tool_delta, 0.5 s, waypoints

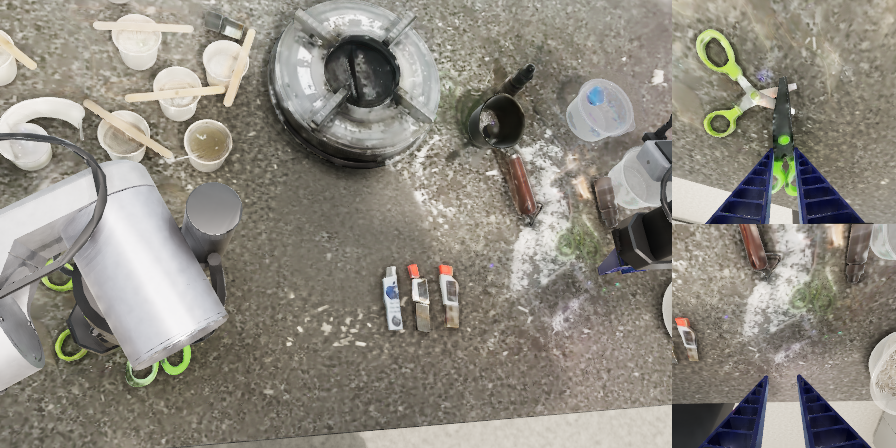R 493 596 159, 0 100 0, 100 0 9, 30. L -38 672 87, -4 100 3, 90 2 44, 22. Camera 717, 24 93 29, 97 -25 0

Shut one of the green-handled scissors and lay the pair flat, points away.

R500500500500500500501 L467627512495496539487
